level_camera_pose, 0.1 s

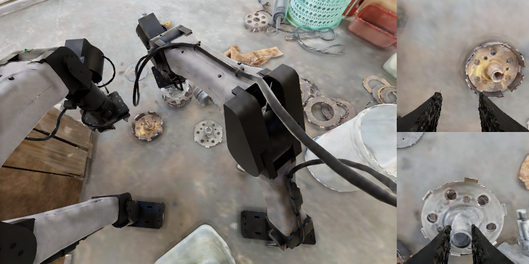R -105 450 386, -14 88 45, 94 -3 35, 23. L -257 434 216, -9 99 10, 81 2 59, 42. Camera 554, -3 92 38, 100 3 0
R474612346486588545594497535023 L436608304491599510581502559042

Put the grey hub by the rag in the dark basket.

R474615347487588545594496534000
